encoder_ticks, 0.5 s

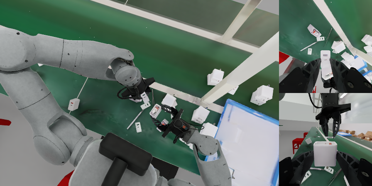R joints -108 -33 75 -125 38 -4 42, 266 -20 171, 17 98 -14, 99 -16 4, 55. L joints 126 49 -127 -126 132 -9 43, 297 59 205, 1 -34 -94, 77 -60 23, 23. Camera 79 -28 1014, 26 14 -95, 46 -89 0
823,1674,2901,624,2476,1998,2522,55,3479,2610,606,612,3544,1941,2538,23

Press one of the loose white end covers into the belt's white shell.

823,1674,2901,624,2476,1998,2522,15,3439,2735,506,607,3706,2145,2573,12
